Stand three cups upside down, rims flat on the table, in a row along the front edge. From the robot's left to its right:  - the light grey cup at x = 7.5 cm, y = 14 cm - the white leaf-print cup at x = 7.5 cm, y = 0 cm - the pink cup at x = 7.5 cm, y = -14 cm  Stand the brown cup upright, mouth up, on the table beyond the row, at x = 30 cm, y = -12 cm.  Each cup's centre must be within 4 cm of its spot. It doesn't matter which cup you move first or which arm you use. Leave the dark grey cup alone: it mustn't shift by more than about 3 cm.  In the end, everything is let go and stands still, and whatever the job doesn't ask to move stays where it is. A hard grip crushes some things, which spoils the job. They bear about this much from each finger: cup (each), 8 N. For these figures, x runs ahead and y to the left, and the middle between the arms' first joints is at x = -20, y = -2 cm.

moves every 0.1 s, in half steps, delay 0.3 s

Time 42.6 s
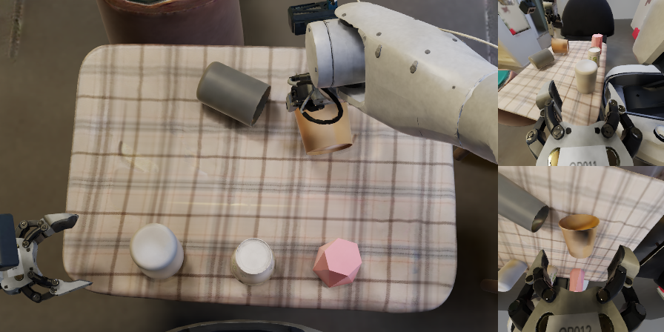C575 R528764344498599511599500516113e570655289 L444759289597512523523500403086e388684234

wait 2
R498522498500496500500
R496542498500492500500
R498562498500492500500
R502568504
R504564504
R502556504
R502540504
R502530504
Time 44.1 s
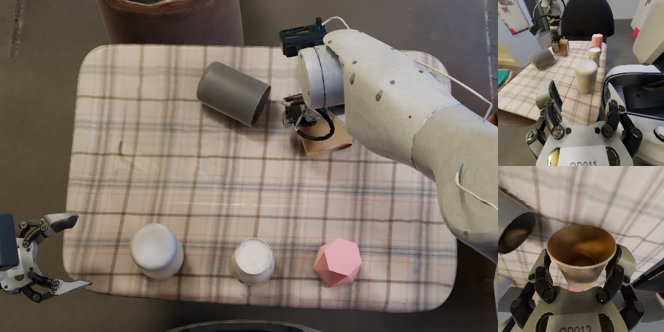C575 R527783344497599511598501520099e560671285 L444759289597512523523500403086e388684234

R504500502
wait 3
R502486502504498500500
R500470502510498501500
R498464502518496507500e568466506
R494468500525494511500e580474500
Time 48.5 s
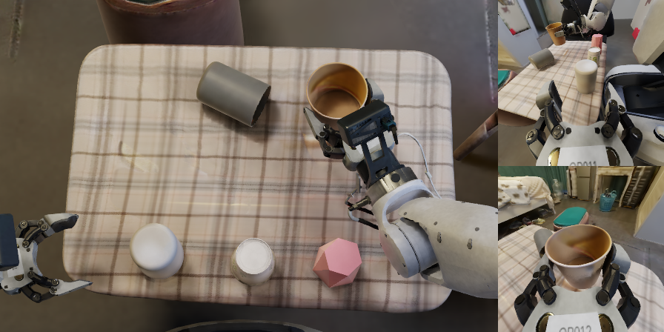C575 R529763348453506588588502547091e593690266 L444759289597512523523500403086e388684234

hold
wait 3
R502514500
R502526500
R502536500
R504540500
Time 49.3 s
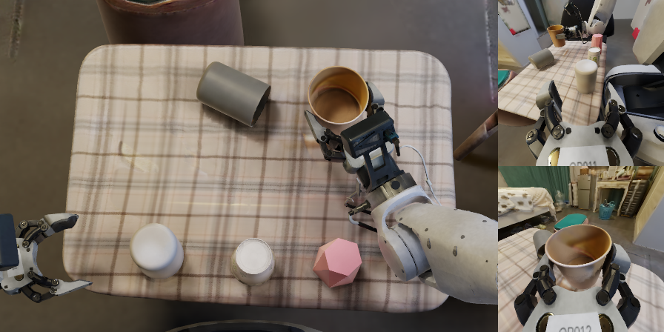C575 R530765348453500588588500547091e588695264 L444759289597512523523500403086e388684234

R504534500
R502528500
R502518500
R502512500
R502504500502500500523
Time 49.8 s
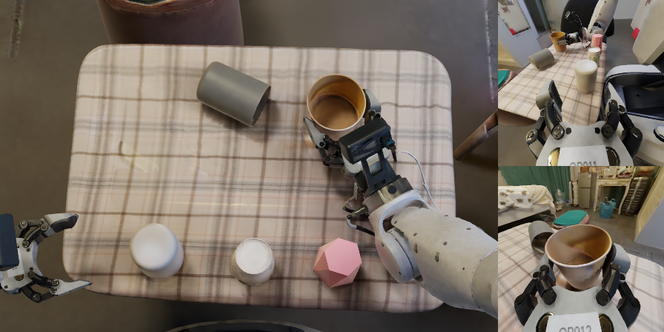C575 R530773348452500588588501548091e579702261 L444759289597512523523500403086e388684234

R500500500502500500523
R505476490500500500515
R511454479
R517422475
R512406471
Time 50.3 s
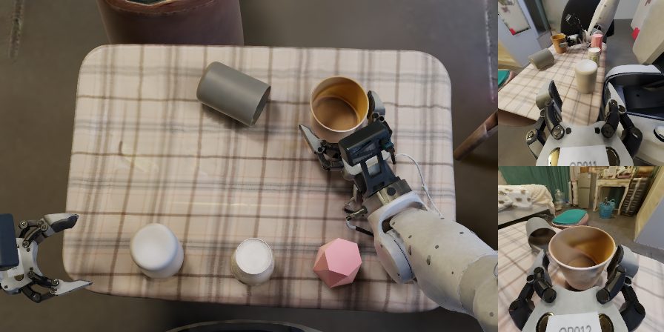C575 R530775348452499588588500548112e578703260 L444759289597512523523500403086e388684234

R516396465e607434486
R518396457e603438470
R517432477
R504472494
hold
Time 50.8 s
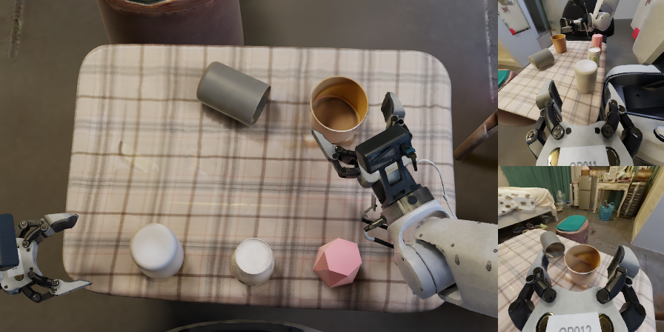C575 R534755340452500588588499548113e600689261 L444759289597512523523500403086e388684234

hold
hold
hold
hold
hold
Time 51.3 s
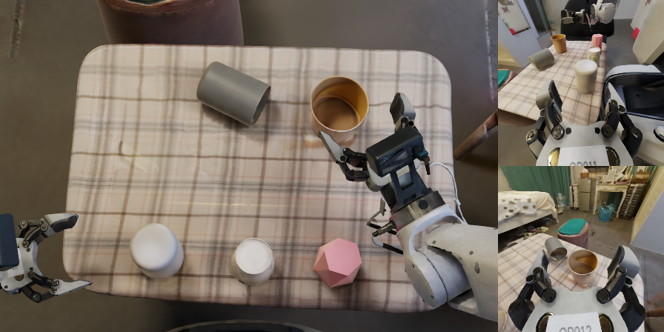C575 R535749338452499588588501548113e607685259 L444759289597512523523500403086e388684234

hold
hold
hold
hold
hold
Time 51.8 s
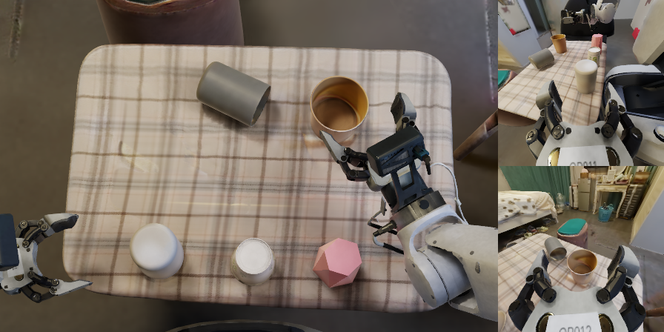C575 R536749338452499588588500548113e607685259 L444759289597512523523500403086e388684234

hold
hold
hold
hold
hold
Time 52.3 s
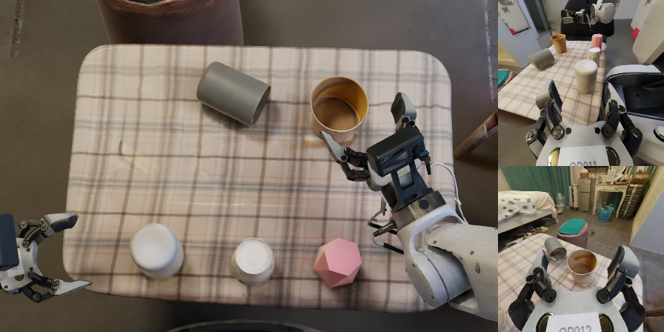C575 R536749338452499588588500548113e607685259 L444759289597512523523500403086e388684234

done
